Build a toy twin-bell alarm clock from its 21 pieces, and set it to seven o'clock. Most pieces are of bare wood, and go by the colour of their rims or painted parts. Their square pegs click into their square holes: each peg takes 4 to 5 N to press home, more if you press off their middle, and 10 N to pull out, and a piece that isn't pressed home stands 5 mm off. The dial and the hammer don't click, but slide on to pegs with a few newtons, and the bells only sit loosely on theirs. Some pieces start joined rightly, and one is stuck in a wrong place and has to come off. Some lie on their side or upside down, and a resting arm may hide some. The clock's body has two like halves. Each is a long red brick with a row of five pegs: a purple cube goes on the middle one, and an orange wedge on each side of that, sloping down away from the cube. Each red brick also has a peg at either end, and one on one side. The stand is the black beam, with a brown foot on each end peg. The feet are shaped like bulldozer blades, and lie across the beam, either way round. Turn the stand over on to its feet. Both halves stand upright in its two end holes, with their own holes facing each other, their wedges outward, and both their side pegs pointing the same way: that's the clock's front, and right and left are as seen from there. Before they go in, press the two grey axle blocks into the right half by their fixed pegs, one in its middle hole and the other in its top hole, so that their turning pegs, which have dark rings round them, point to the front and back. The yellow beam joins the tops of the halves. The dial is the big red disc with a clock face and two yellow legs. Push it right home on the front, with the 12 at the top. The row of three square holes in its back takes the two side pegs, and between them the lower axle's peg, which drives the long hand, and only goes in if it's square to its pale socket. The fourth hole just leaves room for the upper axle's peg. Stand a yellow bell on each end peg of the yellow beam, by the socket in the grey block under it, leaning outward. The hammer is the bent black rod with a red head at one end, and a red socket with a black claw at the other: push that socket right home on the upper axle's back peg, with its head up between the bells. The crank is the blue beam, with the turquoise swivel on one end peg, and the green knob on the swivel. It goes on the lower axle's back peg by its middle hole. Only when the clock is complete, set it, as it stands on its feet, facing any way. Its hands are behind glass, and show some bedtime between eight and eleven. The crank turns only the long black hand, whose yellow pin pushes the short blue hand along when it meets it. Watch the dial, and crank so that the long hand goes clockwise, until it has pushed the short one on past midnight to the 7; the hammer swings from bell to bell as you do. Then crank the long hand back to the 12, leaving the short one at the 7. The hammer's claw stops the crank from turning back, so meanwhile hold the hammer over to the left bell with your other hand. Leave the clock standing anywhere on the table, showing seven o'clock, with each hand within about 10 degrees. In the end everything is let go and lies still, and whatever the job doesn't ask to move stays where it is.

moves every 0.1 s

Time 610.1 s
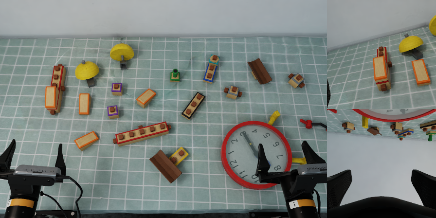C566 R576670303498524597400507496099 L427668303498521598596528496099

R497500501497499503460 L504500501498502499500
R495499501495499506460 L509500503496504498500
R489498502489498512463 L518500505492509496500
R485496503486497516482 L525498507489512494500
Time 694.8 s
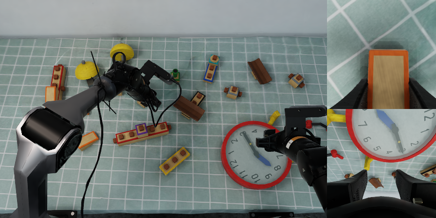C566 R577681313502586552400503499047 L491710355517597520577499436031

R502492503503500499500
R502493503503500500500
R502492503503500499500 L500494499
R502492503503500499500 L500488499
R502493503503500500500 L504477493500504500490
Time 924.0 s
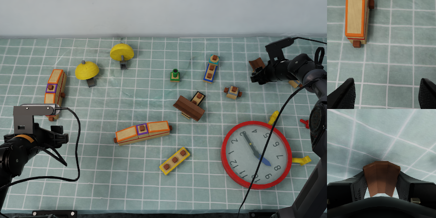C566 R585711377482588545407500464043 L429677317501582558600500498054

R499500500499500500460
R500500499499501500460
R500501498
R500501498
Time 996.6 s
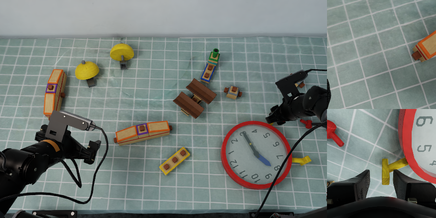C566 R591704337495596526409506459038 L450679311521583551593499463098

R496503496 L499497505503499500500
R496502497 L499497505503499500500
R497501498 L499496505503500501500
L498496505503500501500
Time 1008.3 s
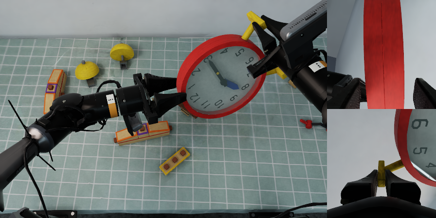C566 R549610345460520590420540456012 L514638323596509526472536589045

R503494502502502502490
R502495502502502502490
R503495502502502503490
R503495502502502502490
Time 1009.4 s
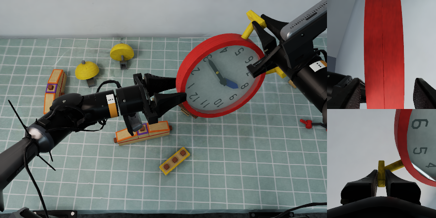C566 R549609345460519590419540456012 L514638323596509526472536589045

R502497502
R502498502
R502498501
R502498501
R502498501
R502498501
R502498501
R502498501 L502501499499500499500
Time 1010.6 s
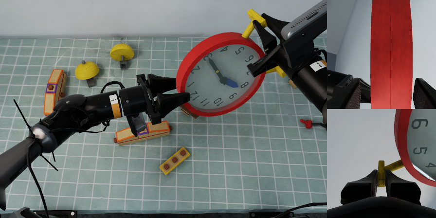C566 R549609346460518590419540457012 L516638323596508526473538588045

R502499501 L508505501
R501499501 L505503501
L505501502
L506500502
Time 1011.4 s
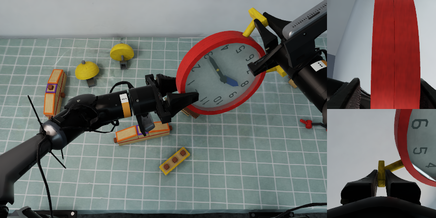C566 R550608346461517591418539458012 L521639324596508526473539588045

L507500502
L508500502
L507500502
L506501502
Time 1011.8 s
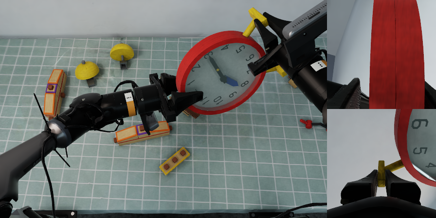C566 R550608346461517591418539458012 L523640325596508526473539588045

L503500501
hold
hold
hold
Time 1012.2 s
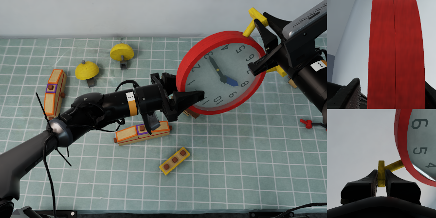C566 R550608346461517591418539458012 L523640325596508526473539588045

L500500500500499500460
L500500500500499500460
L501499498500500500470
L501499497500501499471
L501499498500501499471
L501499497500501500471
L501499497
L501499498
L501499498
L501499497
L501499497
L501499497
L501499498
L501499497
L501499497
L501499498
L501499498
L501499498
L501499498
L501499498
L501499498
L501499498
L501499498
L501499498
L501499498
L501499498
R500500500500500500514 L500498501499498500490
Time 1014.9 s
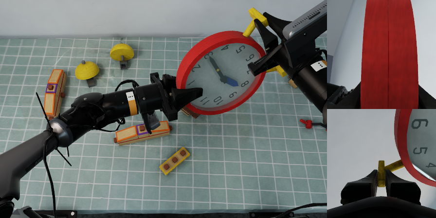C566 R550608346461517591418539458013 L523640326596509527472539588029

R500500500500500500509 L499498504498496500490
R503499493499500500506 L496497510497491500490
R504499486 L492492518496487499490
R507495475497498499500 L485487526493482498490
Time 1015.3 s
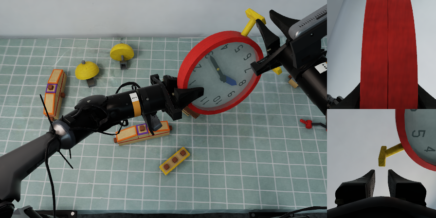C566 R551606344462515591416536460021 L524643328593514534463541583029

R509493468494497498500 L479481530491479496490
R509502472485499500500 L474477532491477494490
R510510479477502502500 L471476532491477493490
R517535485470508503500 L467477531490477492490
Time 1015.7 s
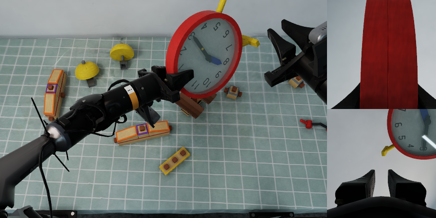C566 R555604336462526589414527456021 L517641338582519554445550567029

R523556487466513503500 L465478530490477492490
R527572487466516503500 L462479528490477491490
R528578485468518503500 L458479528490477490490
R528581482471518502500 L455480526490478489490
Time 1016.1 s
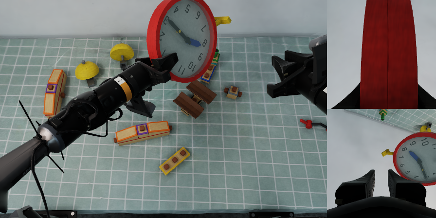C566 R562623332475553581406507467021 L507639346568523569434561544029

R527578480474517501500 L454480525490478489490
R525577479478515500500 L454481522491479488490
R524576478480514499500 L453482520491479488490
R523576477482513498500 L452483518491479487490
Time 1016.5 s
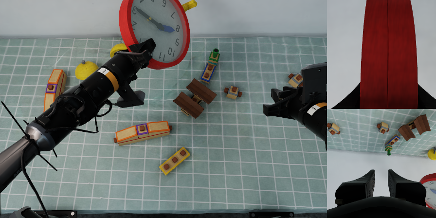C566 R569648325487571569401498484021 L494638354553528580432571520029

R522573477485513498500 L452484516491479487490
R518565479488511497500 L452485514492479486490
R515557480491508497500 L451485512492480486490
R512545483493505497500 L451485510493480485490
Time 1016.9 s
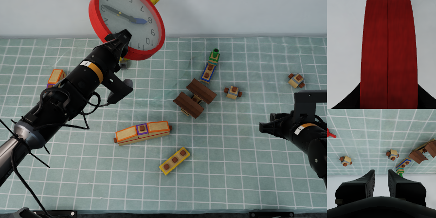C566 R575669319496580560400496498021 L480638359537534587440579494029

R509537485495503497500 L452485508493480486490
R506526488496501497500 L452486505493481485490
R505520490497500497500 L452487504493481485490
R503512493498499498500 L453488502494481484490
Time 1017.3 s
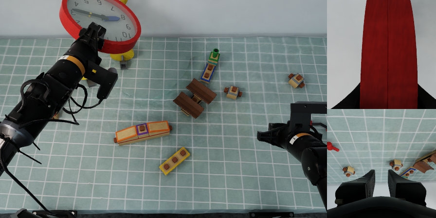C566 R576676316498581558400497501021 L465638361522541588454585472029

R503508494498499498500 L454488501495481485490
R502505495498499498500 L455488499496481484490
R502505495498498498500 L456488498496481483490
R502506495497498498500 L457488496496482483490
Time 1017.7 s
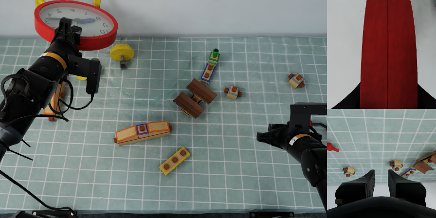C566 R576676316498581559400497501021 L452639361510548587475586456029

R502506495497498498500 L457488495496482483490
R502505495498499498500 L458488493497482483490
R502506495497499498500 L459488492498482483490
R502506495497499498500 L461488491499482482490
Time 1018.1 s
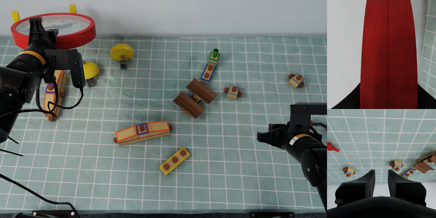C566 R576676316498581559400497501021 L439639360501554584500584446029

R502506495497498498500 L462488491499482482490
R502506495497498497500 L463488490499482482490
R502506495497498497500 L463488489499482482490
R502505495498499498500 L465489488500482482490
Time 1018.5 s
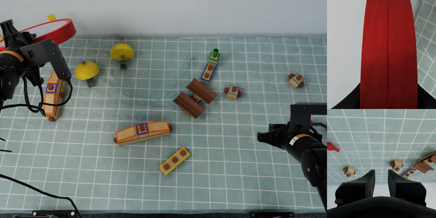C566 R576676316498581559400497501021 L428640357495560580527578443029

R502505495498499498500 L466489488501482482490
R502506495497498498500 L467489488501482482490
R502506495497498498500 L468488487501482482490
R501506495497498498500 L469488486502482482490
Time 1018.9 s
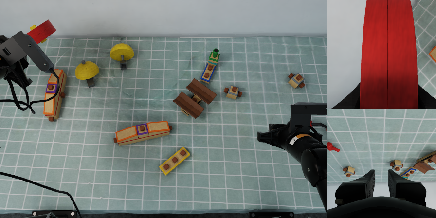C566 R576676316498581559400497501021 L417640353491565575552567448029

R502506495497498498500 L470489486502482482490
R502506495497498498500 L471490486502482482490
R502506495497498498500 L472491487502482481490
R502506495497498498500 L473493487502483481490
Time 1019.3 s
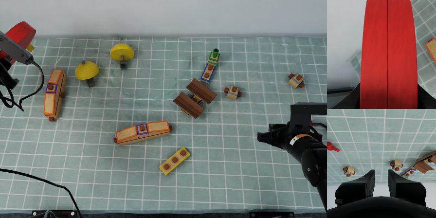C566 R576676316498581559400497501021 L408640349490569571574554459029

R502506495497499498500 L473495487501483481490
R502506495497499498500 L473498488500483481490
R501506495497499498500 L473502488499483481490
R501506495497498498500 L473507489498483481490
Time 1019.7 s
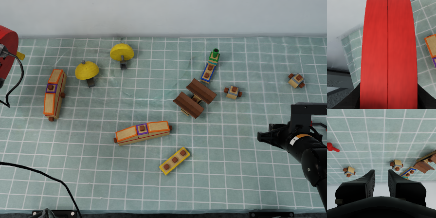C566 R576676316498581559400497502021 L399641344491574567589536473029

R502506495497498497500 L472510489498484481490
R502506495497498497500 L472516490496484482490
R502506495497498497500 L471521490494485482490
R502506495497498497500 L472528490492487483490
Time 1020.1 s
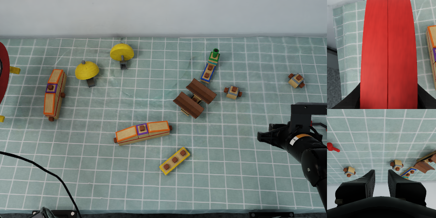C566 R576676316498581559400497502021 L390648341495580559598516487029

R502506495497498498500 L474533490491488485490
R502506495497498498500 L480532491492491488490
R501506495497498498500 L484529493494493490490
R501506495497498498500 L490524494497495493490
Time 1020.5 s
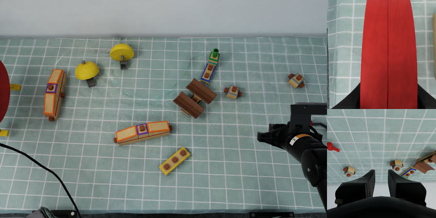C566 R576676316498581559400497501021 L384659339499586550600504495029

R501506495497498498500 L494522495499496495490
R501506495497498498500 L497517497500497497490
R501506495497498498500 L497511499
R501506495497498498500 L496506500
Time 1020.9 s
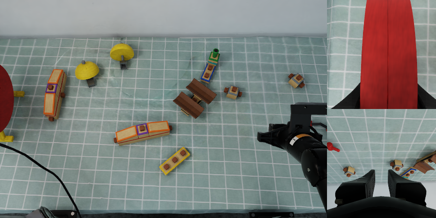C566 R576676316498581559400497501021 L383664338501588548600501497029

R501506495497498498500 L497503500
R501506495497498498500 L498501500
R501506495498499498500 L498501499
R501505496 L498501499
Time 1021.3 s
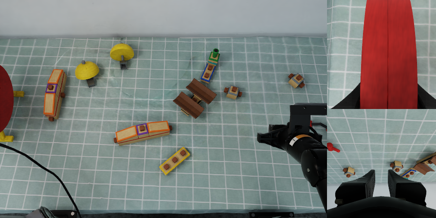C566 R577677316499581558400498500021 L383665338500588548600501497029

R501503497
R501502498 L498501499
R501501498 L498501499
R501501498
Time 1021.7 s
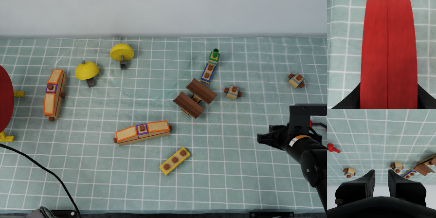C566 R577677315499582558400499500021 L383665338501587549600500498029

R501501498
R501501498
R501501498
R501501498
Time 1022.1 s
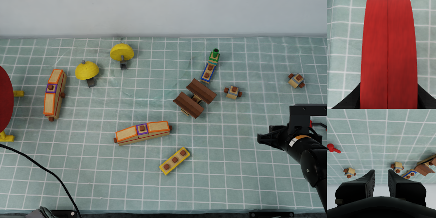C566 R577677315499582558400499500021 L383665337501587549600500498029

R501501498
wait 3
L500502500
L500505500
L500507500
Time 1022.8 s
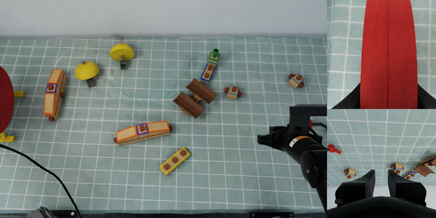C566 R577678315499582557400499500021 L383666337501587549600500498029

L500507500
L500506500
L500505500501500500490
L500503501
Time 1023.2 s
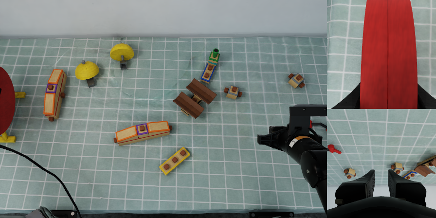C566 R577678315499582557400499500021 L383668337501587550600500499029

L500503500
L500503500
L500503500
L500503500
L500503500
L500503501
L500503501
L500503501
L500503500
L500503500
L500502500
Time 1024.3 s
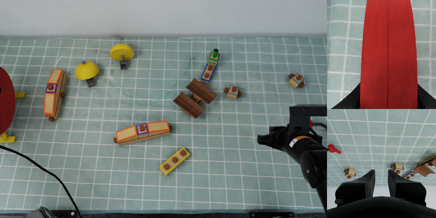C566 R577678315499582557400499500021 L383668337501586551600500499029

L500502500
L500502500
L500502500
L500502500
L500502500
L500502500
L500502500
L500502500
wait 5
L500502500500500500527
L500502500500500500527
L500501500500500500522
L502500499
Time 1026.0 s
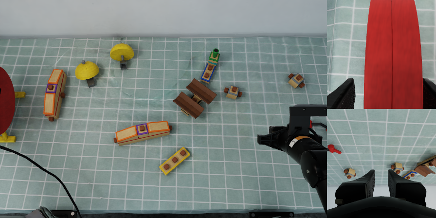C566 R577678315499582557400499500021 L382668338499586552600502499055

L503500498
L504500498
L504500499
L504493495
L503486491
L503471488500500499500
L501456486502499501500
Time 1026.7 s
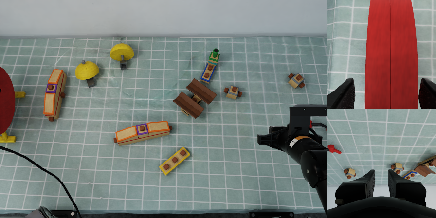C566 R577678315499582557400499500021 L382665336500585552600501498055

L509440493504499503500
L517433500505500505500
L538448512502504502500
L556467521499508499500
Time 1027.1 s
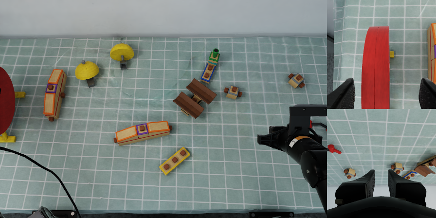C566 R577678315499582557400499500021 L389647339498582557600505496055

L568488522496511496500
L571498521494512496500
L571505516492512496500
L571509513491512497500
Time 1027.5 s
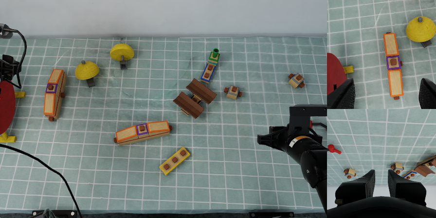C566 R577678315499582557400499500021 L414647347510585552598500480055

L571513508490511498500
L571514504490511498500
L571515498491511499500
L570515494491512500500
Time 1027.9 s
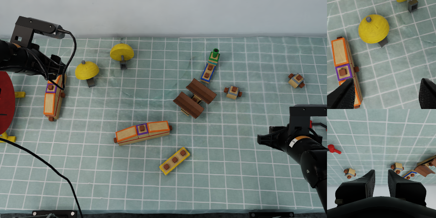C566 R577678315499582557400499500021 L439652349520589541593496465055

L569515489491512501500
L568516485491511502500
L567515480492511503500
L566515476492511504500
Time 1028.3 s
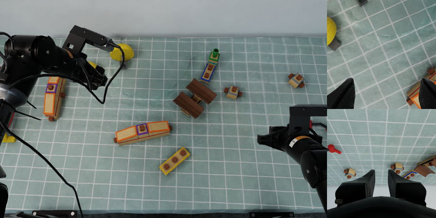C566 R577678315499582557400499500021 L464658343525592530586493450055

L564515472493511504500
L561515469493511505500
L559515464494511505500
L556515461495510506500
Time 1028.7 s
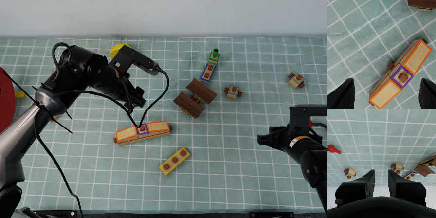C566 R577678315499582557400499500021 L486665332525595519578492438055

L553517457495510507500
L550519456495510507500
L546523454496510508500
L543526453496510509500
